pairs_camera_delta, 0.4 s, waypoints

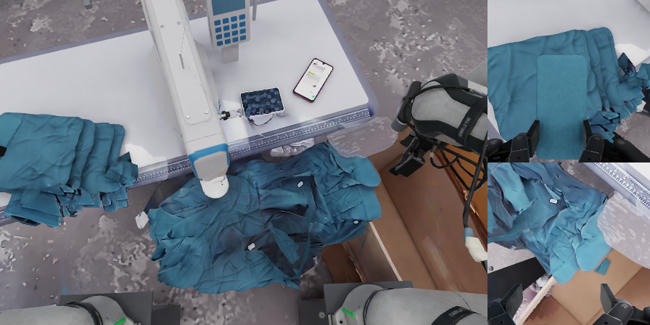R 370 -9 807, -18 42 89, 51 -73 45, 89. L -565 -32 751, 14 20 97, 95 26 -19, 52. Camera 926, 1 -36 -93

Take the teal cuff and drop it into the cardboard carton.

R: position x=-91 y=-37 z=-103 rotation rx=+1.7 ry=-14.1 rz=-10.0 grip=+1 | L: position x=+144 y=-28 z=-106 rotation rx=+3.7 ry=+11.1 rz=+16.1 grip=-41
